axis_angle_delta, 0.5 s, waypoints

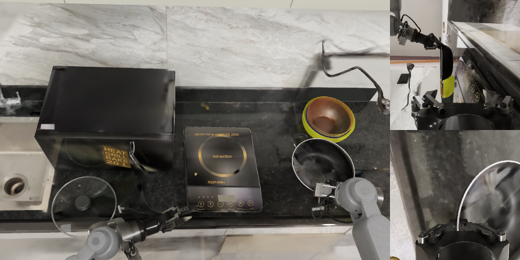R 472 -516 78, 38 -7 -92, 91 -16 39, 5. L 402 -65 104, 37 -91 -19, -7 18 -98, 87. Camera 3 -1 1250, 53 -6 -85, -3 -100 5

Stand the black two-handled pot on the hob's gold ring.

right position: 0.5 0.1 0.9; rotation: -0.24 -0.97 0.06 1.1; gripper: 0.0
left position: 0.0 0.0 0.0; rotation: 0.68 0.43 0.59 0.1; gripper: 8.8
